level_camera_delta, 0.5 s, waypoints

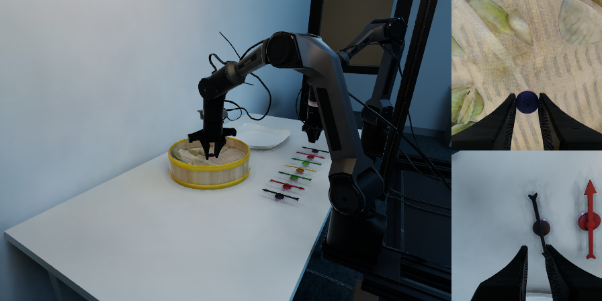R 321 340 933, 10 98 19, -69 20 -69, 20. L -45 334 777, -7 97 24, 94 -2 33, 23. Camera 399, 0 38 92, 100 0 0

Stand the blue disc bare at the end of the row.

R523448632510603518501 L618463560500514502495
